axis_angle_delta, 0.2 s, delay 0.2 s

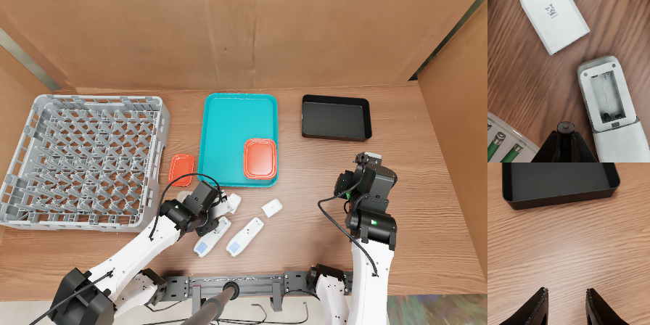R 286 -341 234, 68 -22 -70, -29 -96 2, 21. L 210 80 87, 16 -17 -97, -88 -47 -6, 9. Camera 54 -33 945, 37 0 -93, -4 -100 -1

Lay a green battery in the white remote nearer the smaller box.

right position: 0.0 0.0 0.0; rotation: -0.51 -0.21 -0.83 0.1; gripper: 2.2
left position: -0.9 -3.2 -0.1; rotation: -0.39 -0.06 0.92 18.7; gripper: 0.0
